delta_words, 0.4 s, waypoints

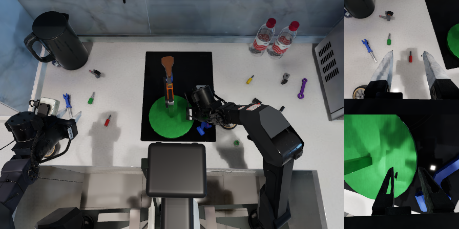R 76 876 304, -30 90 33, 96 27 12, 31. L -329 683 243, 16 62 77, 98 0 -21, 39. Camera 929, -1 95 32, 100 1 0

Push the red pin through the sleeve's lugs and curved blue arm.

R right 35 up 5 away 30 tipnear 25 cw 26 tipright 2 open 1 L up 1 tipaway 0 close 1
